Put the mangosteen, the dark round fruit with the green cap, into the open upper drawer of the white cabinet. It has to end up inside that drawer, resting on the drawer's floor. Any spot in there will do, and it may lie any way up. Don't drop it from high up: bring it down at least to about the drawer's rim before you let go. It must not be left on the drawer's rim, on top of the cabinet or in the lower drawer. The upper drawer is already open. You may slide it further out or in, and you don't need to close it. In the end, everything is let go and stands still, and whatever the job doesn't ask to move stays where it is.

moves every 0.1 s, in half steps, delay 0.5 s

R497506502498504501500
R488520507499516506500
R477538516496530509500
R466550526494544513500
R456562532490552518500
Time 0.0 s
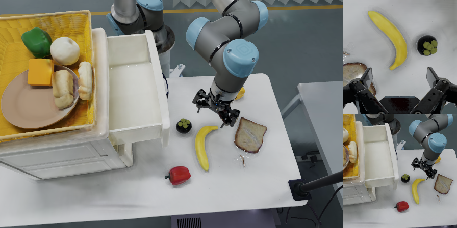C562 R543675336493600498582505443089

R452562532487556520500
R452558532486554518500
R455550530485548514500
R464538525487540513500
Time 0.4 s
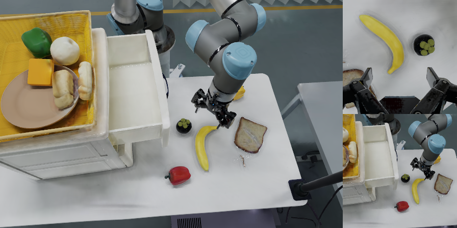C562 R538683340486599498568508427089

R477524516489526509500
R491508508495512503500
R497502502
hold
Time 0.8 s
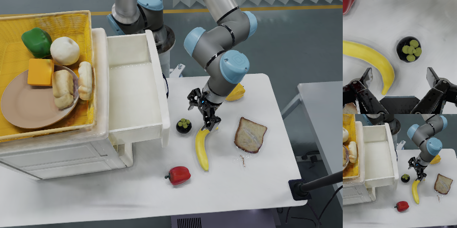C562 R529693346474596496540507408089

hold
hold
hold
hold
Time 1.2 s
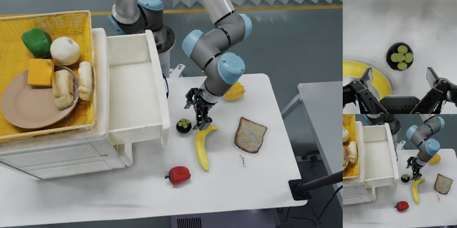C562 R527696347471596496532505405089

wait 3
R497510499
R494522499
R491534501
R489536502
R489536502
R488536500501498502500
R490536499
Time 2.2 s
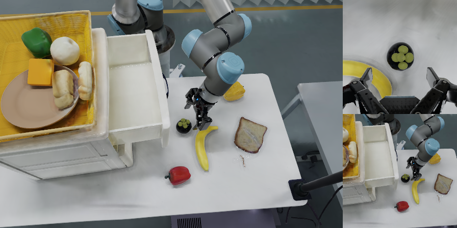C562 R526697347471596495532505405089

R491530501
R491528501
R489528502
R488530500
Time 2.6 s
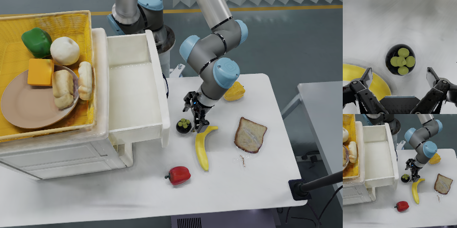C562 R525703347472596495532505405089

R491528501
R491526501
R491524501
R491522501
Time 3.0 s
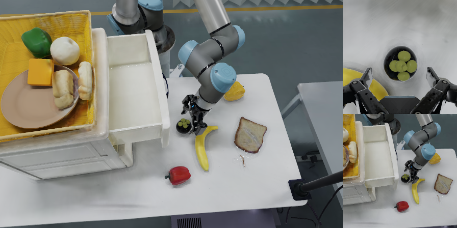C562 R523708346471596495533505406089

R493520500
R494518501
R494516501
R494514501
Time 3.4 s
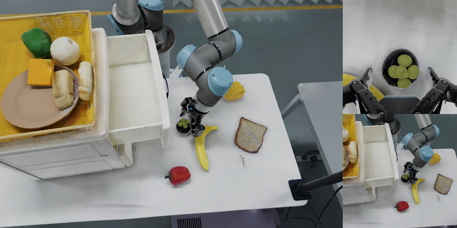C562 R522712346471596495533505406089

R497504502499500503460
R501494502499500503460
R504486502501500502460
R506484501500500500460
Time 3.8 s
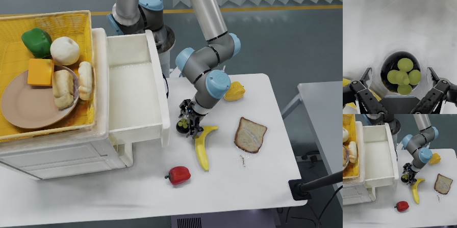C562 R522714346471596495533505406089

R506484501500500500460
R506486501500500500460
R504492502500500500460
R503496501
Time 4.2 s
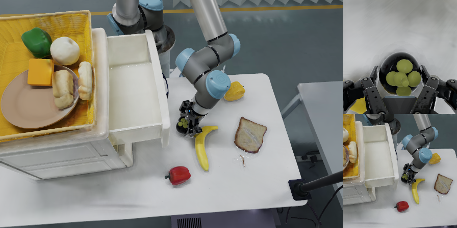C562 R521714346470595495532505406058

hold
hold
hold
R504488502
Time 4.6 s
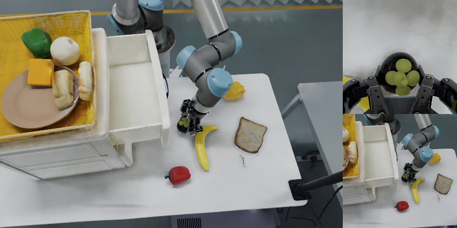C562 R522711346471595495532505405058

R507476503
R514448503
R519432505501500497490
R524404504501502494490
R525390506500504493490
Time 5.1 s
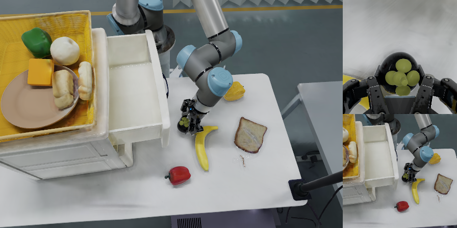C562 R523710346471595495532505405058

R521378503500506493490
R516378507500504493490
R506376506502504492490
R496378509502504492490
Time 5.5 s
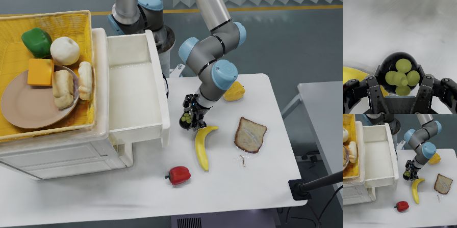C562 R525699347472596495532505405058

R485378509502506492490
R477380509499504491490
R465382512499504491490
R457386515500504493490
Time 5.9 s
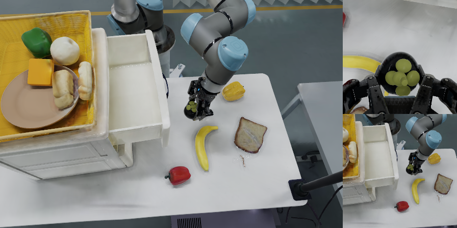C562 R528677348476597497530504405058

R446390519500506493490
R440394521500504493490
R430400524502504492490
R427406526502504492490
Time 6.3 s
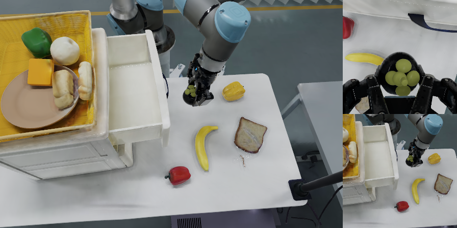C562 R523652351482598498527503404058

R422412530502506492490
R418414532499504491490
R415418534500504493490
R412420536500504493490
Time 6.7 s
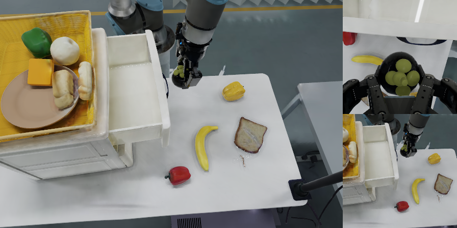C562 R514635354486599499525502403058

R411424539502506492490
R410426541501504490490
R420438538500504493490
R429446534500504493490
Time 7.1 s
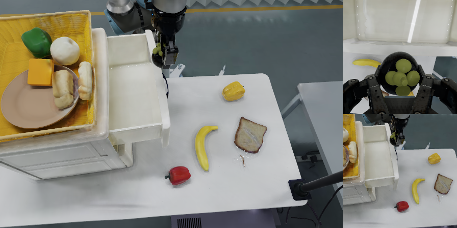C562 R499620360491600499522501402058

R448462525501504494490
R459470521501504494490
R480486510
R490492504
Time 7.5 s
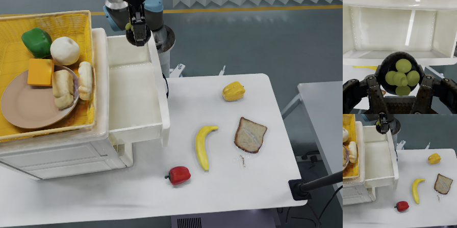C562 R482605368497600500519501402058

hold
hold
hold
hold
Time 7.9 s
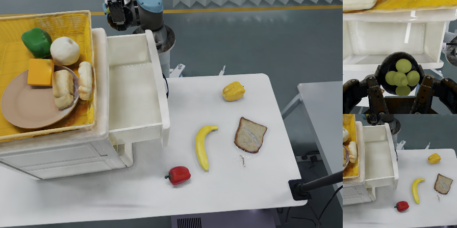C562 R475601371499600501517501401058

R501510497
R504538488
R506580475
R507620470
R506652472
R506672482
R502682496
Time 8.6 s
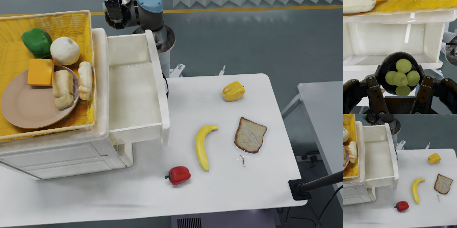C562 R475605369500600501517501401058

R499682510
R496668524
R495646529
R495612529
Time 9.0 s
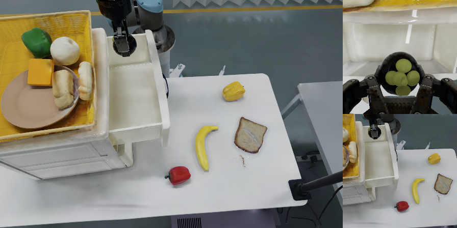C562 R476632365499600501517501401058

R497570521
R498532513
R500508504
hold
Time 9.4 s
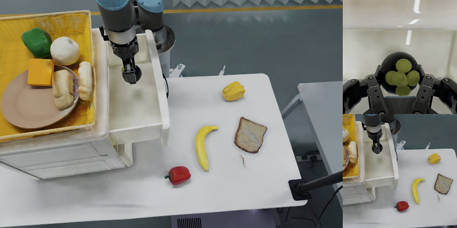C562 R476659368499600501517501401058

hold
hold
R503508501497500499490
R501514502
